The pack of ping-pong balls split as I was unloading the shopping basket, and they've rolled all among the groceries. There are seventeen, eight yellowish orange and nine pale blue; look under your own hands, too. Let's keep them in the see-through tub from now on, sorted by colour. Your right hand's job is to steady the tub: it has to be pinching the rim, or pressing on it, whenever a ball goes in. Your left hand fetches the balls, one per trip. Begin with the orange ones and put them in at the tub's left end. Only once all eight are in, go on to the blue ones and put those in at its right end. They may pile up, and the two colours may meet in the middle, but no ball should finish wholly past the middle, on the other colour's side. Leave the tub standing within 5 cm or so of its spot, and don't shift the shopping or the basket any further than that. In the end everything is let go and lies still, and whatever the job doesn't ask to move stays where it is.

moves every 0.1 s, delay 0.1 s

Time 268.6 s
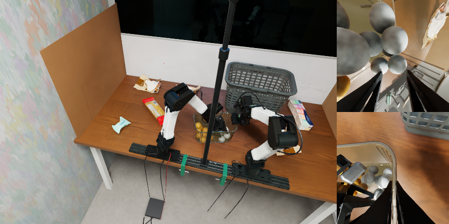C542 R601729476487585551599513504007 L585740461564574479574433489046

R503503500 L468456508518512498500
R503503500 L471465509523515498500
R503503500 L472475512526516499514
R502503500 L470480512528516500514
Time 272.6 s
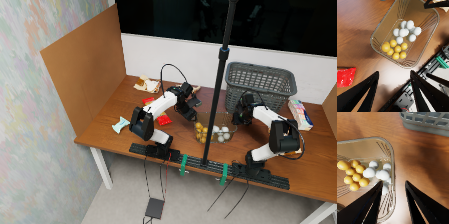C542 R602723470489587547599512502044 L535710467547586519554489417060

R505461488
R503476494
R501488499
R500497500
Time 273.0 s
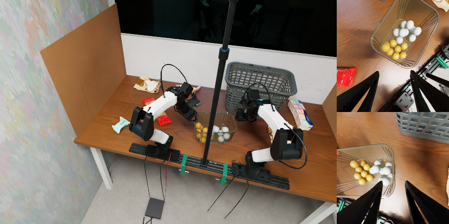C542 R603712466489586550599512501044 L535710467547586519554489417060

hold
hold
hold
hold
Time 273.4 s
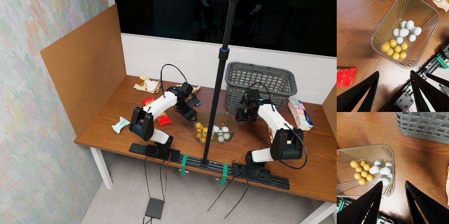C542 R604712466489586550599512501044 L535710467547586519554489417060

hold
hold
hold
hold
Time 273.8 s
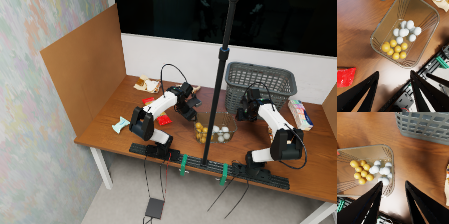C542 R604711466490586550599511502044 L535710467547587519554489417060

hold
hold
hold
hold
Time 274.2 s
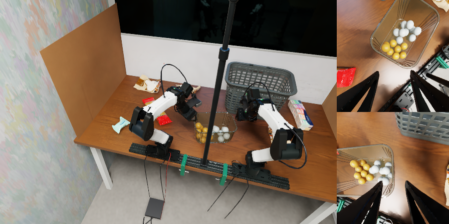C542 R604711466490586550599511502044 L535710467547587519554489417060

done
